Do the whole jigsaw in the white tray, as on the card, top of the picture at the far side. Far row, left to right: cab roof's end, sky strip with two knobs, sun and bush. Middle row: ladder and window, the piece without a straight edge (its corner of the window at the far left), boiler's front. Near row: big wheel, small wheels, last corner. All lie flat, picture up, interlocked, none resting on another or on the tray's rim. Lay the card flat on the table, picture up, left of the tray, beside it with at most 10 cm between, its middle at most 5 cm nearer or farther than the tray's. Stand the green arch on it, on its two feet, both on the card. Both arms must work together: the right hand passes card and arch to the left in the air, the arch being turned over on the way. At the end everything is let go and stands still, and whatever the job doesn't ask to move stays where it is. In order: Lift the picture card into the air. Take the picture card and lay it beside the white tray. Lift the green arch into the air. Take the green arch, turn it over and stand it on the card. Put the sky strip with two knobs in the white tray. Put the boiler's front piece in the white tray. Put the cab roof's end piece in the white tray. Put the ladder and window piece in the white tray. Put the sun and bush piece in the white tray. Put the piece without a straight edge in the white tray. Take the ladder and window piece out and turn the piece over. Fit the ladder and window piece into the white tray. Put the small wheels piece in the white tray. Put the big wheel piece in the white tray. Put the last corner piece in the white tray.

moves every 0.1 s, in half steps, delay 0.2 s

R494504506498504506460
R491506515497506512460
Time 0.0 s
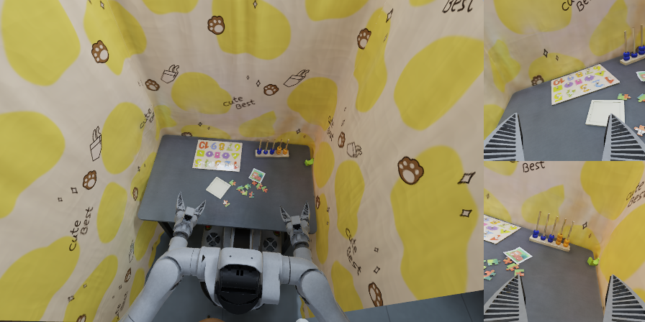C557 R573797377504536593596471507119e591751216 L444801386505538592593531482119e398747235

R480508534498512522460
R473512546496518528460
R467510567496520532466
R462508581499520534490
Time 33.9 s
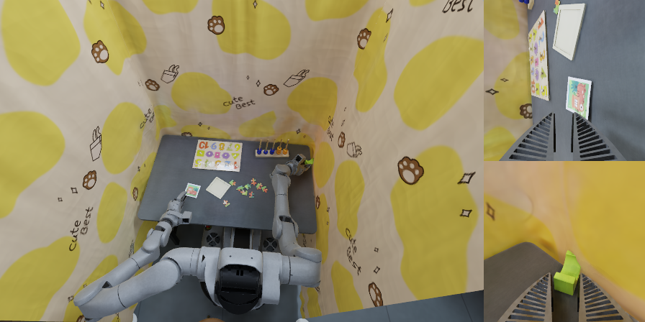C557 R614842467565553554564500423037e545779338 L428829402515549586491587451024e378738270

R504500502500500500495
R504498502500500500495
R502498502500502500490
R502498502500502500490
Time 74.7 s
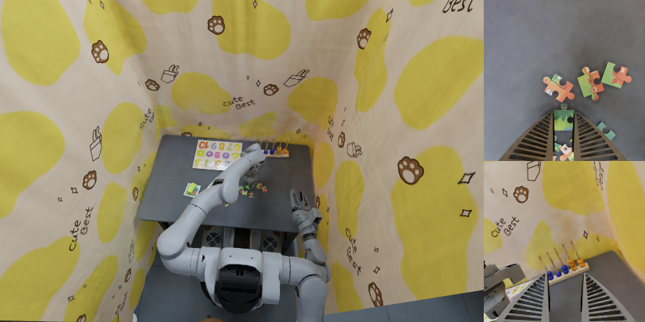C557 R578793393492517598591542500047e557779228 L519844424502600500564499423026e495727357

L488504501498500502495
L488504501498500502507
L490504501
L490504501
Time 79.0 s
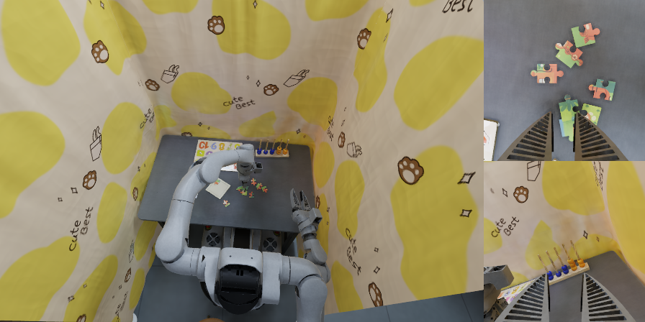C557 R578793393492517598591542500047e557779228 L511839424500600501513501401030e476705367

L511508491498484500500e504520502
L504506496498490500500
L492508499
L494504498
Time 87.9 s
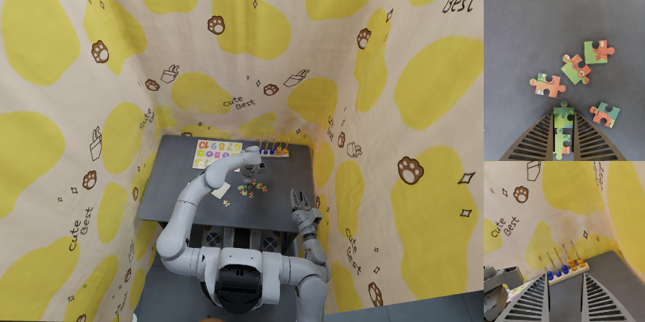C557 R578793393492517598591542500047e557779228 L517844424499600500532500405026e479715367

hold
hold
hold
L502496500
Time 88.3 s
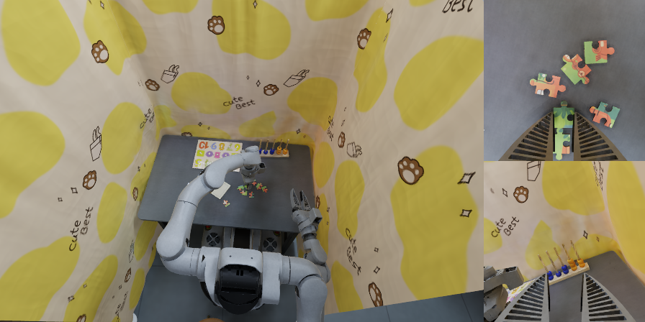C557 R578793393492517598591542500047e557779228 L517844424500600500532500405026e479715367

L502492500
L500482500500502500500
L500474502500504500500
L496472502500512500500
L490472505502518500500
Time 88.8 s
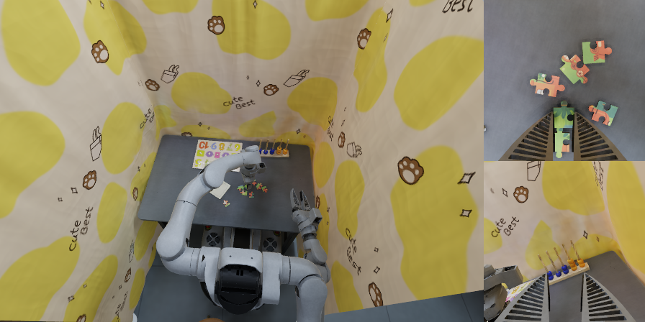C557 R578793393492517598591542500047e557779228 L517843423500600500530500405026e478713367

L488476507502528498500
L483482507500536498500
L480488505500544498500
L482490505502550498500
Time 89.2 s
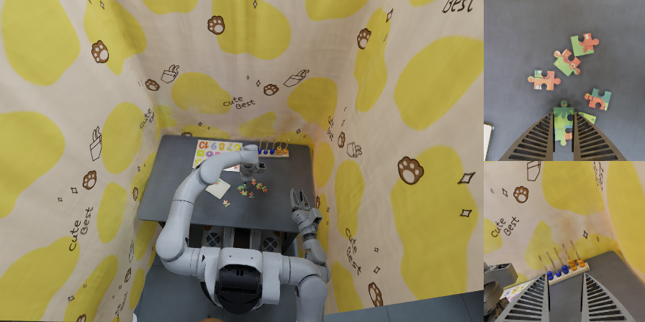C557 R578793393492517598591542500047e557779228 L514839423499600500518500402026e475709368

L480492503502556498500
L476492502500560498500
L474492500500562498500e451482510
L474492500500566496500e449488510
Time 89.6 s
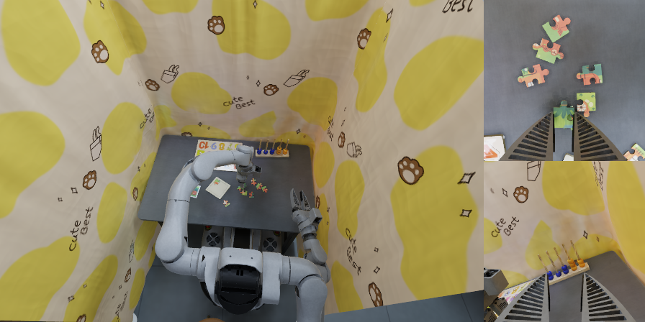C557 R578793393492517598591542500047e557779228 L509838423499600501483500401026e469703369

L472496496498568496500
L470496498498570498500
L472494496498572498500
L470494496500572498500
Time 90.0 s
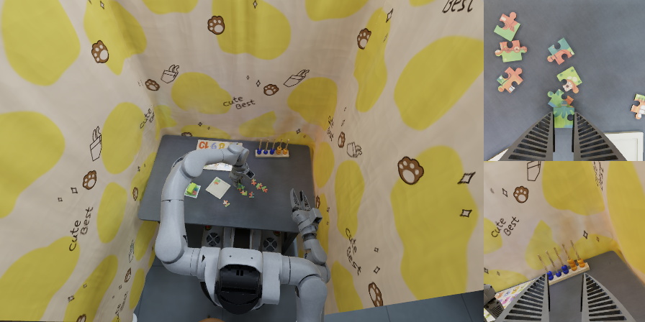C557 R578793393492517598591542500047e557779228 L501838424499600501434500425026e459701371

L470494498500570498500e466506505
L472494498498570498500e470512506
L467502492496566498500
L471502490496564498500
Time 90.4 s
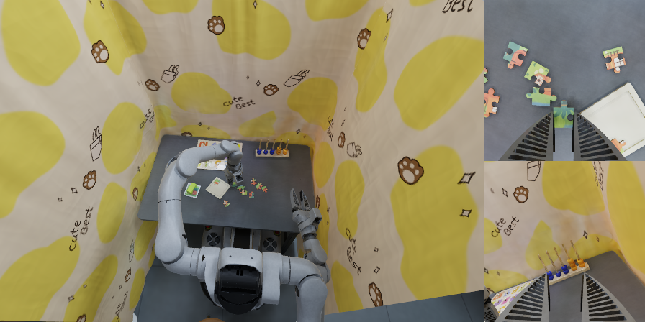C557 R578793393492517598591542500047e557779228 L495837425499600502405500468026e455701372

L473500492498560498500
L473500490498558498500
L477502490498554498500
L479504490496548500500
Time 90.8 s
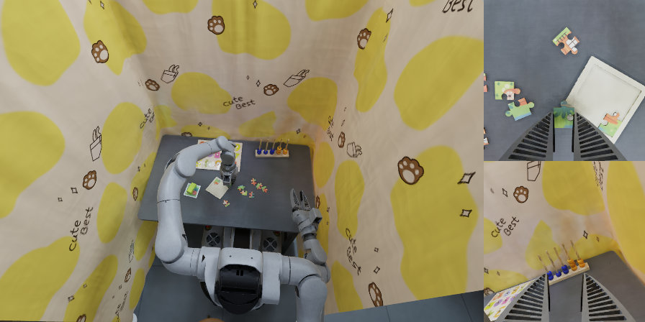C557 R578793393492517598591542500047e557779228 L489838425500600502400500509026e453703372

L481506489496540500500
L485508489496534500500e486508503
L489510489498524498500e486506503
L489516485496516498500
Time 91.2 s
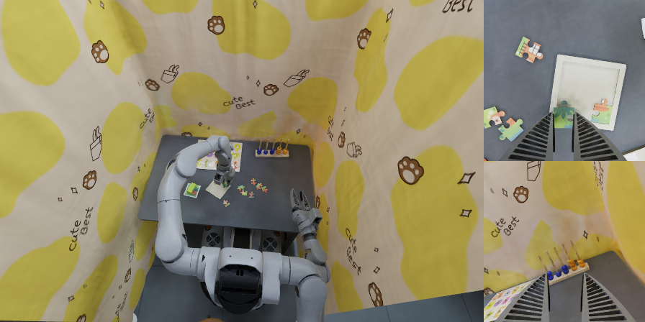C557 R578793393492517598591542500047e557779228 L484838426500600502411499546026e453703372

L498510494498510500500
L502506498
L502506494
L501504492
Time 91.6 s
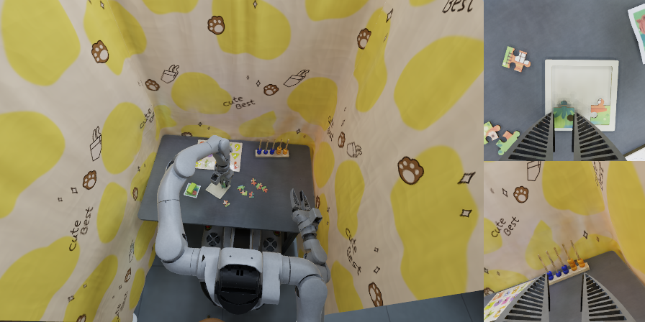C557 R578793393492517598591542500047e557779228 L482841425500600501417500555026e452704373

L502502494
L502500494
L502500494
L502500496
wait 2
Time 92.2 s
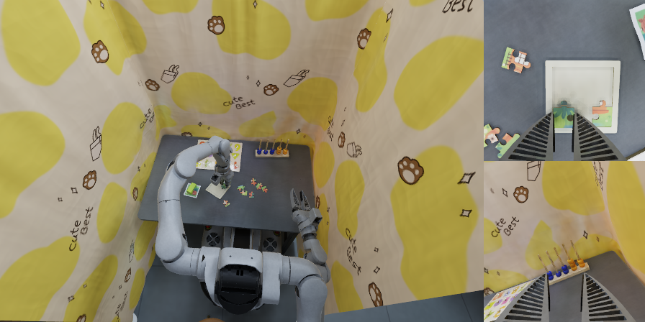C557 R578793393492517598591542500047e557779228 L482842425500600501417500556026e453705373

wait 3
L500502500
L502504500
L502506502
L502506502
L502504502
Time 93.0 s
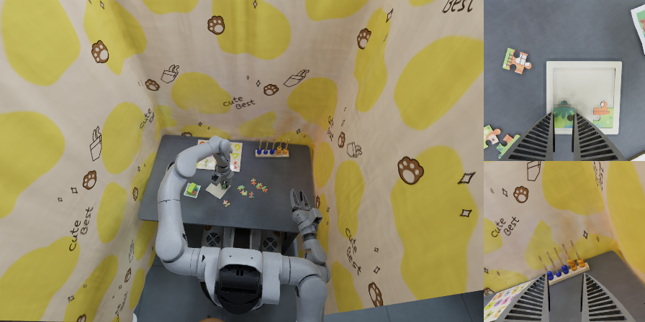C557 R578793393492517598591542500047e557779228 L482842424500600500417500556026e453705373

hold
hold
hold
hold
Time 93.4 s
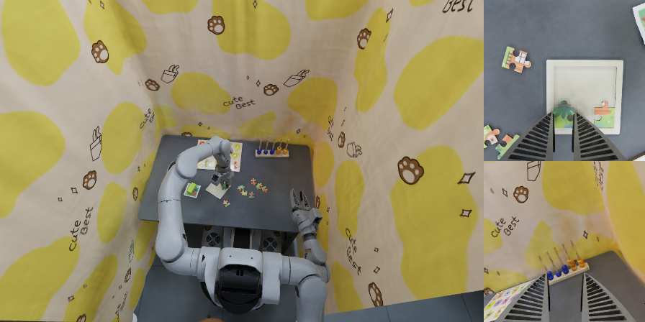C557 R578793393492517598591542500047e557779228 L483843424500600500417500556026e453706373

hold
hold
hold
hold
hold
L500500502
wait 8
L500500500500500500514
L500500500500500500506
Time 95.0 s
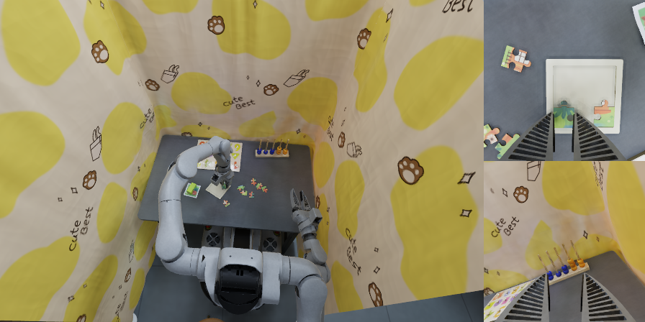C557 R578793393492517598591542500047e557779228 L483843425500600500417500556026e454706373

hold
hold
hold
hold
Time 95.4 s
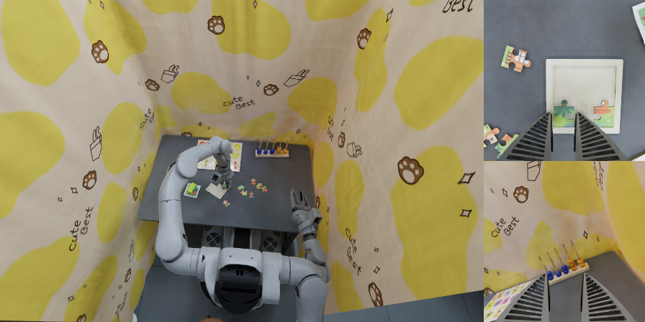C557 R578793393492517598591542500047e557779228 L483843425500600500417500556032e454706373

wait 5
L500496500
L500492500
L501484490500504500510
L502476478500508500510
L503476458502514498506
L510478441502520498500
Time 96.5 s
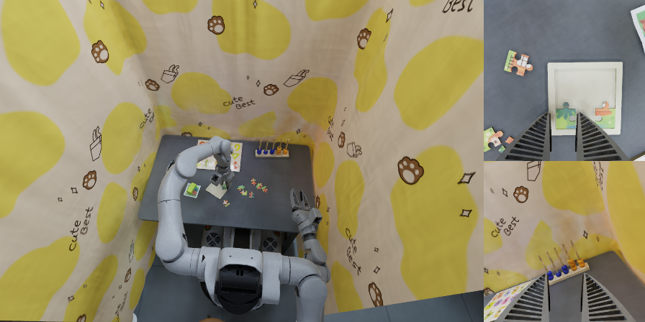C557 R578793393492517598591542500047e557779228 L483842423500600500418500557036e453705373

L511488429502522498500e457460489
L511498427502524498500
L505506433502524498500
L505510439502522498500
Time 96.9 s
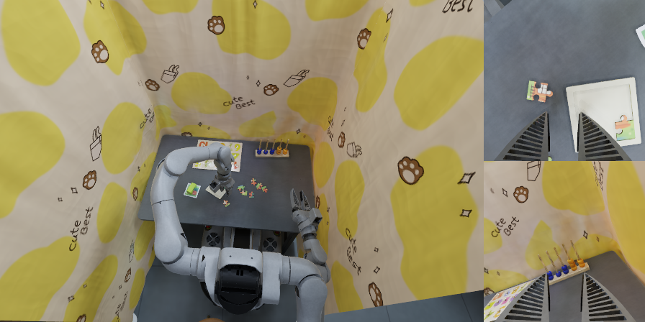C557 R578793393492517598591542500047e557779228 L484839411500600500427500568041e445697371

L503512462500512500500
L501510482500506500500
L500510496
L500510498
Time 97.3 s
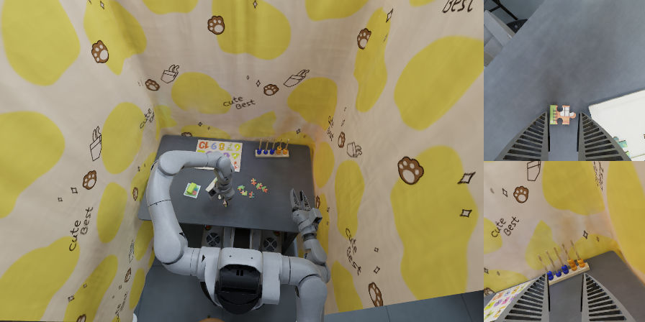C557 R578793393492517598591542500047e557779228 L485841398500600500438500578041e440695370

L500506502
hold
hold
hold
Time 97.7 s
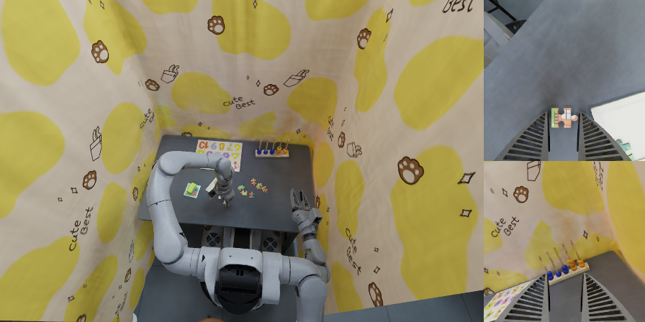C557 R578793393492517598591542500047e557779228 L485842397500600500439500579041e440696370

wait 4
L500504502
L500506502
L500508500
L502508498
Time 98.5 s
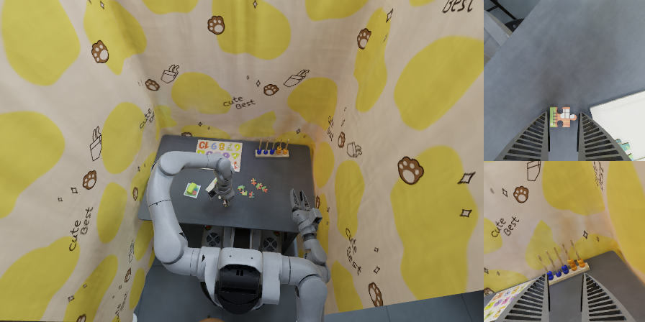C557 R578793393492517598591542500047e557779228 L485843398500600500438500579041e440696370

L502506498
L502504500
L502504500
L502504498
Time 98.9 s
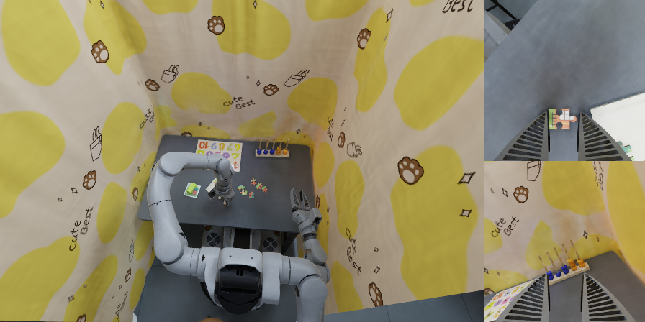C557 R578793393492517598591542500047e557779228 L485844398500600500438500579041e440697371

L502504498
L502504498
L502504498500500500495
L502504498500500500495
L502504498500500500495
L502504498500500500495
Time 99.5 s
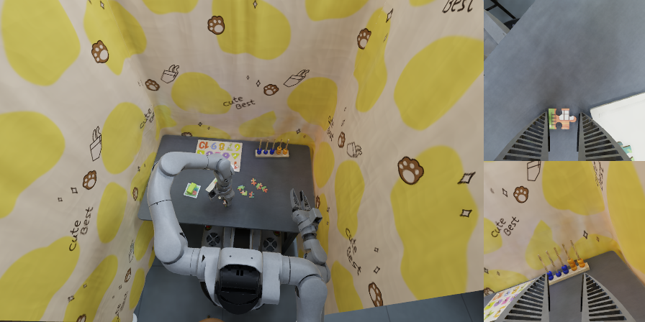C557 R578793393492517598591542500047e557779228 L485844398500600500438500579040e441697371

L500498498500500500495
L500498498500500500495
L500498498500500500495
L500498498500500500507
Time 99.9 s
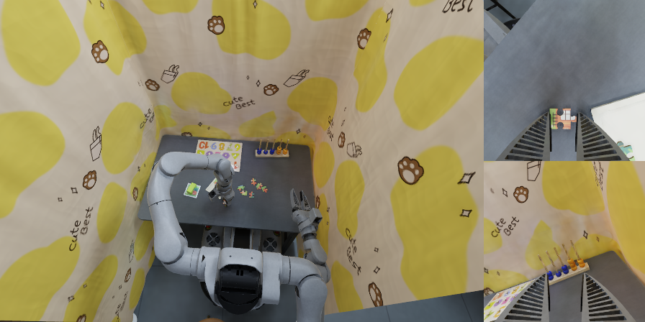C557 R578793393492517598591542500047e557779228 L485844398501600500438500579035e441697371

hold
hold
hold
L500494498
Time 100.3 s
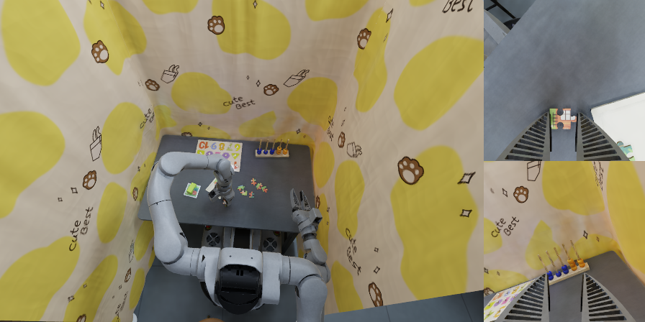C557 R578793393492517598591542500047e557779228 L485844398501600501438500579035e440697371

L500490498
L500482498500498500500
L500474498500496500500
L498472502500490500500
L496472504498484500500
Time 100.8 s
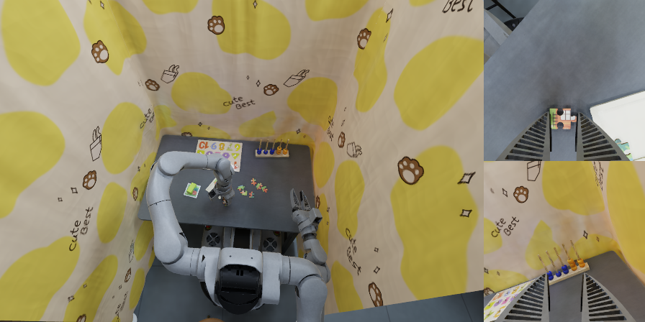C557 R578793393492517598591542500047e557779228 L485842398501600501438500578035e440696370

L494480506498478500500
L493486509500472500500
L495492512502464500500
L495496516502460500500
